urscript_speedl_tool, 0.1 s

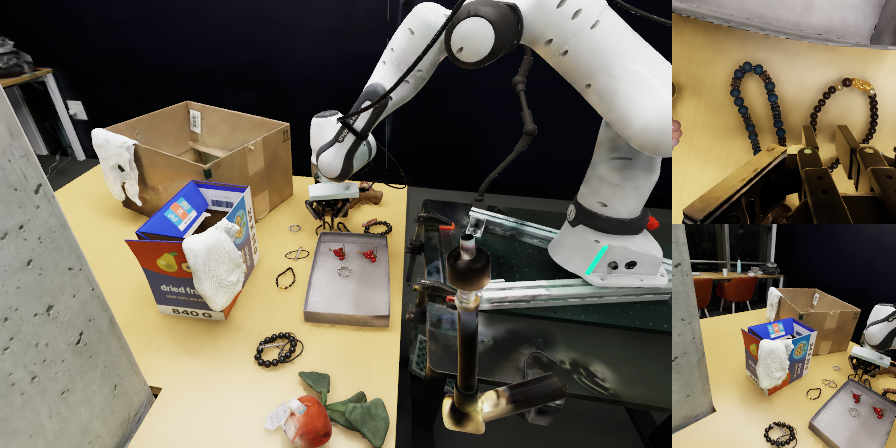R -25 663 954, 0 100 0, -99 0 -13, 21. Camera 683, 0 57 82, 100 0 0

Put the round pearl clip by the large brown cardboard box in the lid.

speedl(in_tool([0.000, 0.000, 0.000, 0.00, 0.00, 0.00]), a=5)
rq_move(195)
